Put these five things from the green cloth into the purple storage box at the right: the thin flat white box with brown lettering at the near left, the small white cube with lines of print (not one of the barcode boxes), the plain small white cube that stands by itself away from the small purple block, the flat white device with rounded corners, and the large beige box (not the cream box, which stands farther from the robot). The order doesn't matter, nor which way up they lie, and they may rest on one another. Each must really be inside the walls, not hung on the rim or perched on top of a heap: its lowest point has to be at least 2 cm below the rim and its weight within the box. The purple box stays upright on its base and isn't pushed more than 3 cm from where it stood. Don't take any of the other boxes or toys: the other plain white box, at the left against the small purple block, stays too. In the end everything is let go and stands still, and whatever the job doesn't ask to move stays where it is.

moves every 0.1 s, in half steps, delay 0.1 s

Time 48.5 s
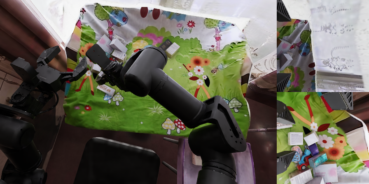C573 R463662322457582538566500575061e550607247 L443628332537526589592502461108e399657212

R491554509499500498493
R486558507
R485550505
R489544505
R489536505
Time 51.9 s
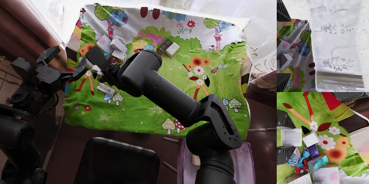C573 R461666323457582537565500576035e549606248 L443628332537526589592502461108e399657212

R519468488
R510486493
R502492499
R497496499
R498496501
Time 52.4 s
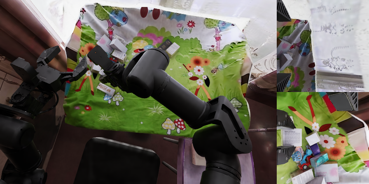C573 R464661320457582538565500576035e553605246 L443628332537526589592502461108e399657212

R498496501
R498494501
R498494501
R498496501
R498496501
R498496501
R498496501
R498494501
R498496501
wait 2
R514498484500502500490
R529498469499504498490
R560500442497508499490
R578498420497512499490
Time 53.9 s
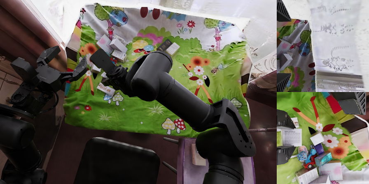C573 R469661316458582538567500574035e557607243 L443628332537526589592502461108e399657212

R592502408496516497490
R590502404495516496490
R592502404495518496490
R593502405495520498490
R596504402494522496490
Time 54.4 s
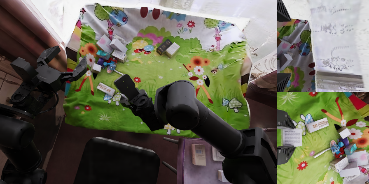C573 R492661292467585541578500563035e577611224 L443628332537526589592502461108e399657212

R596502402495524494490
R593502401493524495490
R596502402494524496490
R598502401494526496490
R597502399491526496490
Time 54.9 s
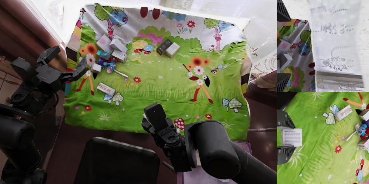C573 R516661267479588542590500544035e594600196 L443628332537526589592502461108e399657212

R597504399491526496490
R599502400492526493490
R601504395490526494490
R601504395489526497490e428308380
R605504393489526497490e401334389
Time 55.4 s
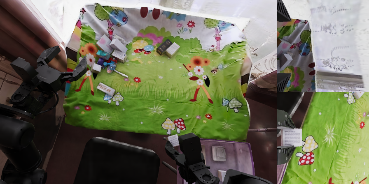C573 R540661242489591540597501523035e594563161 L443628332537526589592502461108e399657212

R604504391490524494490
R599502395491526496490
R598500398492526497490
R594514407495522498490
R589530414495520498490
